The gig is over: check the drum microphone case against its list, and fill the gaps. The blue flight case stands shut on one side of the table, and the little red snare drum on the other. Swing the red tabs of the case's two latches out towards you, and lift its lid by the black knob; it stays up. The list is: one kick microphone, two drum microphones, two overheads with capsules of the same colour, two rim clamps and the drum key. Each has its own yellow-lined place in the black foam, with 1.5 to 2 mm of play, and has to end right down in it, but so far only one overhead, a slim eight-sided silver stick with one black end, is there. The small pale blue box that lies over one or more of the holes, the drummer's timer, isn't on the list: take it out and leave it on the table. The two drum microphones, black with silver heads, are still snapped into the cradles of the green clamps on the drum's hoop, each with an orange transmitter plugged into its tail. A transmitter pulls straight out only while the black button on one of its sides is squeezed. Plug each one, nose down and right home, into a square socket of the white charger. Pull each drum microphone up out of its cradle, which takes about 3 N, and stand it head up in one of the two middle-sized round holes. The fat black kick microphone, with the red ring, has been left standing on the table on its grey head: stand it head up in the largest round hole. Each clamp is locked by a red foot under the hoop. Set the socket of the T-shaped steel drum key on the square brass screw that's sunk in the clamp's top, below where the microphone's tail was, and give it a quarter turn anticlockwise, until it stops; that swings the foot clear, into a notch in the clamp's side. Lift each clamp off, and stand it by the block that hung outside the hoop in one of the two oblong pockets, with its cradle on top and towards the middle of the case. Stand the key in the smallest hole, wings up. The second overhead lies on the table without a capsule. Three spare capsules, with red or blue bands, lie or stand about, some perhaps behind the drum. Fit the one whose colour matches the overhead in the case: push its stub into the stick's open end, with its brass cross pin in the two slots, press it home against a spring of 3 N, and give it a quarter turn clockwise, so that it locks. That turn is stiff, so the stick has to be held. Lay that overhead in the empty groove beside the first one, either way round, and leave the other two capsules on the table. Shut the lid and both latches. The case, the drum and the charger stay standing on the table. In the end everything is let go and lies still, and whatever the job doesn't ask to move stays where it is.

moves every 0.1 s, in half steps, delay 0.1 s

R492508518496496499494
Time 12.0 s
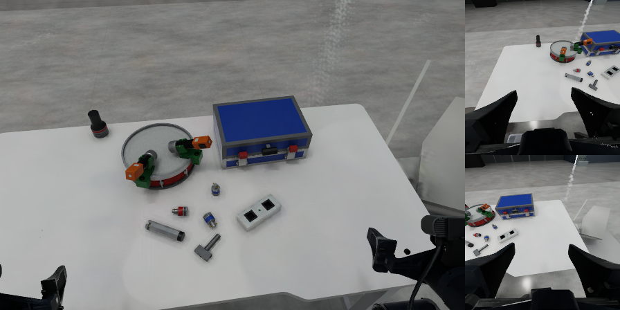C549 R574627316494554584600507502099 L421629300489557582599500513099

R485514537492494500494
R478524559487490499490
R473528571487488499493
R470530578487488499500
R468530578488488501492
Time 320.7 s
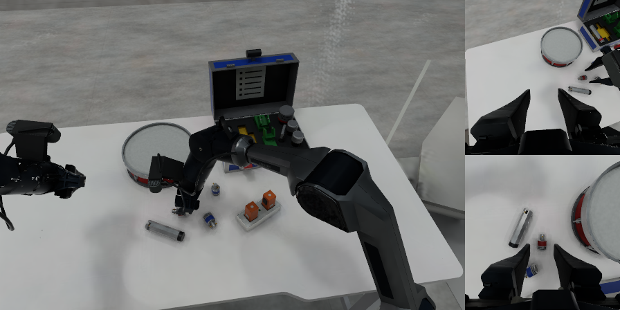C549 R470671359465594498497501600042 L419634349506582557599500489050

R488542501500502498500
R487544499
R489532499
R489526499
R492524500
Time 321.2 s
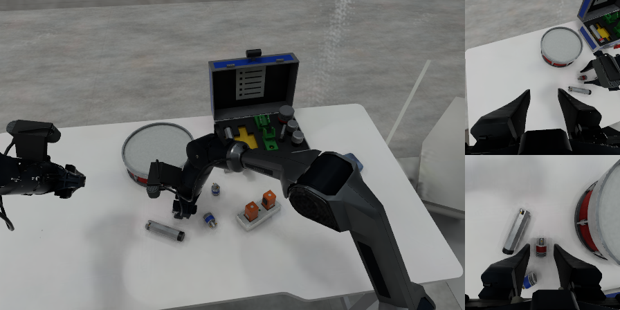C549 R469677359466594498498501600042 L419634349506582557599500489050

R490524501
R491524498
R491520498
R493518498
R493518498
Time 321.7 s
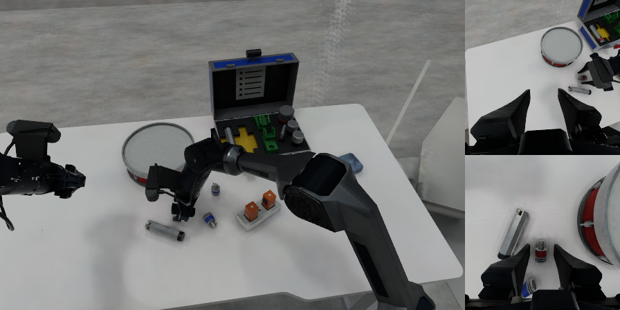C549 R468680359466594499498501600042 L419634349506582557599500489050

R494514500
R496512499
R498508499
R498508499
R498508499
R497508497
R497506497500500500460
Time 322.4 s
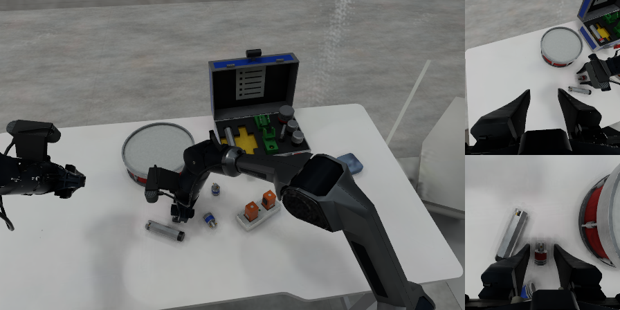C549 R467681359466594499498501600042 L419634349506582557599500489050

R498504499500500500460
R500502500500500500473
R502502500500500500479
R502502500500500500479
R500502500500500500479
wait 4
R502494500
R502488500
R504472501498502499490
R505456503
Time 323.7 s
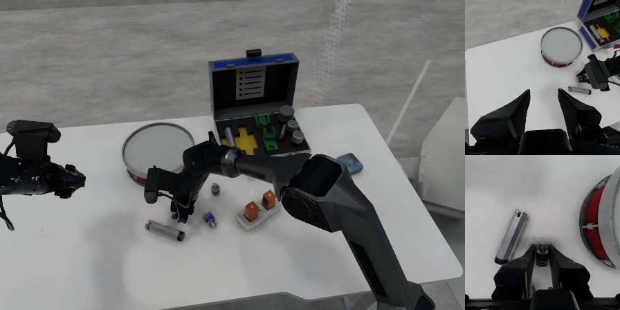C549 R467681359466594499498501600021 L419634349506582557599500489050

R510448506496512501490
R511444510495518503490
R516452514489530505490
R523462517485538504490
R528468520481544505490
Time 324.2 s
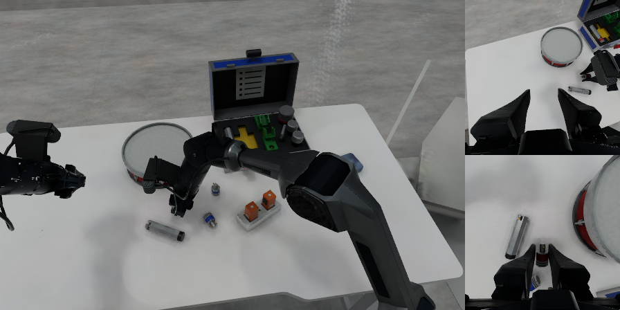C549 R468675359465594498509506599021 L419634349506582557599500489050

R529472517481546505490
R529474515479546505490
R526474514479546505490
R527472516479546505490
R527472516481546505490
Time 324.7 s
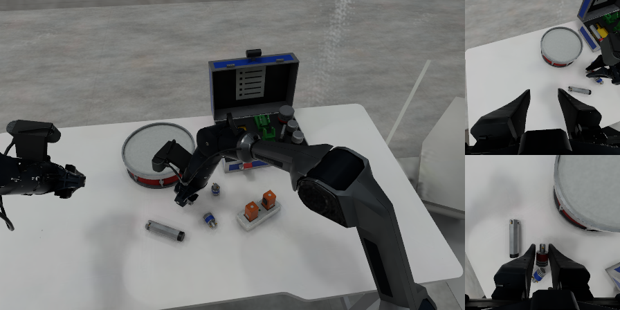C549 R472671362461592497540519590021 L419634349506582557599500489050

R527472516481546505490
R527472516481546505490
R527472516481548505490 L513504503504506501500
R527472516481548507490 L527506508511510503500
R527472516481548507490 L551512512520518507500
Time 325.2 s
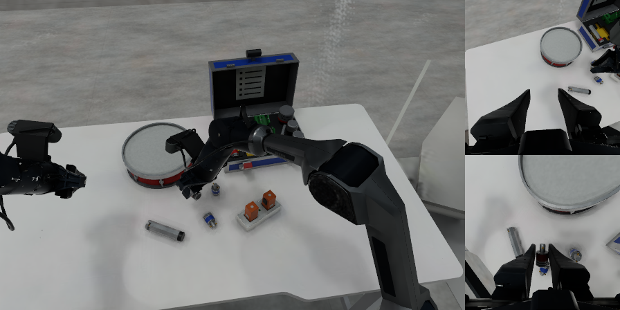C549 R477668365459591498566531569021 L420634350507581558599500487050

R525472518481546507490 L568514516529522509500
R524472521481546507490 L577510519535526509500
R524472521481546507490 L582508520538526511500
R518478514489532505490 L553502515529518507500
R518478512489530505490 L553500515528516505500
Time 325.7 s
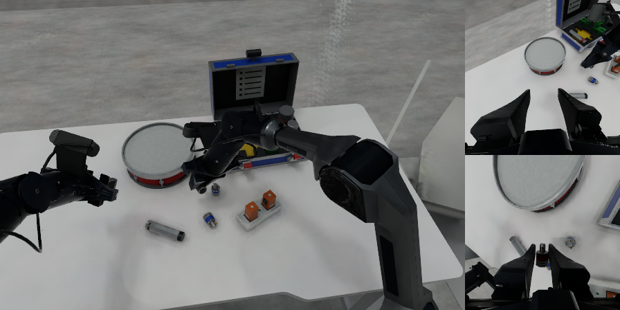C549 R481665368456590500582541540021 L436638353514571569595510470050

R518478514489534505490 L562504515529520507500
R516478514489530505490 L557506512524518504500
R519478516489532505490 L559512514524518506500
R520476515489532505490 L566514516526520506500
R518478512491530504490 L561514513524518504500
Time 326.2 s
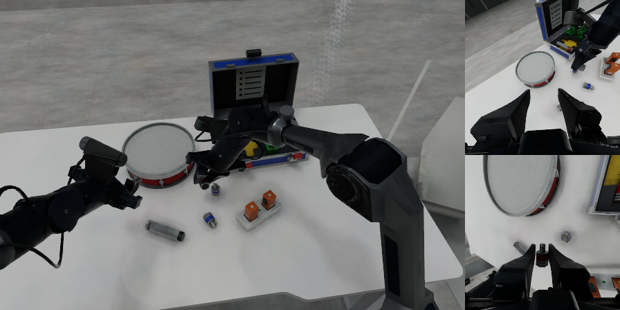C549 R484663370454589501588545518021 L448639356522560577590519460050

R518478514489530505490 L566512514526518504500
R519478516489532505490 L574512514528520503500
R518478514489530505490 L569510513526518504500
R520478513489532505490 L570508515528516503500
R520476513489532505490 L574510516530516505500
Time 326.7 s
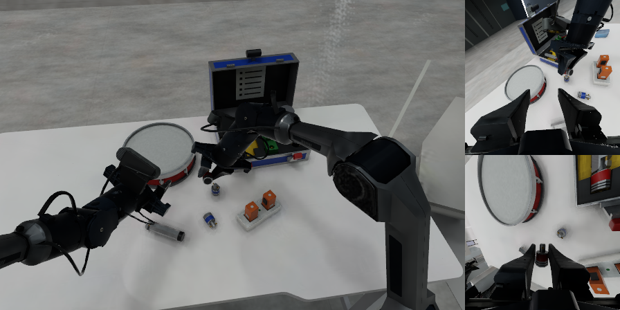C549 R486660372453588504588547495021 L463643359532548582583529451050

R520478513489530505490 L569510513528516503500
R518478514491530504490 L565506512527514501496
R518480512491528504490 L561502511527512499500
R515482511493524504490 L557498512526510497500
R515482511495520503490 L548494510524508498500
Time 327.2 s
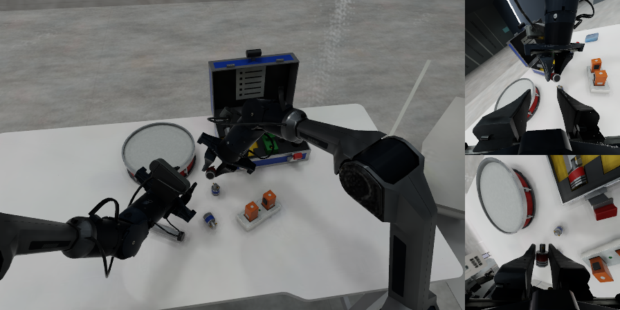C549 R489658374453588506584547472021 L478647362540534585576540448047

R513484509497516503490 L537492509518506497500
R513484509497516503490 L531490507516506498500
R513484509495516503490 L524492506514504497500
R513482509495516503490 L522492505514504497500
R513482509497516503490 L519492503512504497500
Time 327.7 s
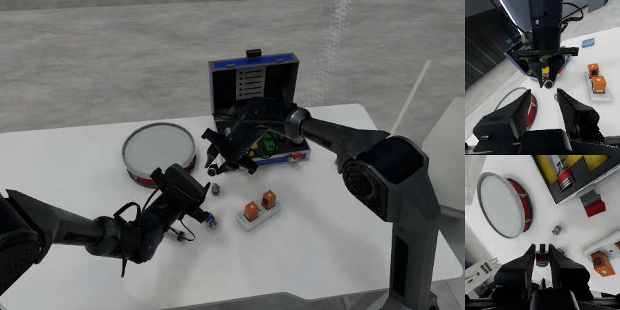C549 R491657375453588507580547462021 L484648363543528586574544449047

R513482509497516503490 L519490503512504497500
R512484505496512501490 L517490502510504498500
R512486507496512501490 L513490501508502498500
R515484509496514501490 L508488500508502498500
R512486507498510500490 L504490499506502499500
